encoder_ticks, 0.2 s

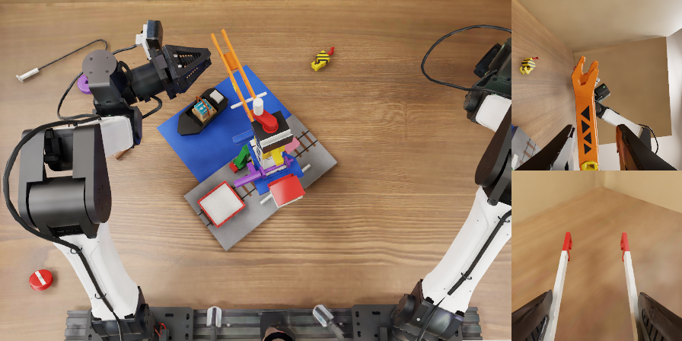R joints -23 138 85 26 19 10, 546 -549 56, 63 -64 -43, -71 -70 0, 63. L joints 4 122 62 60 70 -83, 478 123 193, 40 -92 1, -13 -4 99, 28. Camera 29 21 890, 31 1 -95, -1 -100 -1
1782,3620,3013,2346,2268,2158,63,2089,3437,2755,2736,2847,1109,28

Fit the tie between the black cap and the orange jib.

1781,3621,3015,2343,2268,2159,22,2083,3454,2754,2745,2844,1101,29
